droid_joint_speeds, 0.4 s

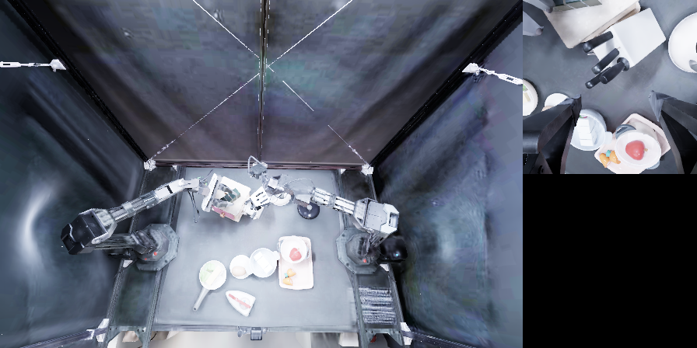R joints -20 11 -16 2 77 35, 152 -10 236, 7 28 -96, 58 -79 -19, 67. L joints 45 -17 41 -65 39 -54, 169 109 209, 0 -83 -55, -78 35 -52, 35. Camera -167 10 1132, 44 -2 -90, 1 -100 3

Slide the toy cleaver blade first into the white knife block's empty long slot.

done
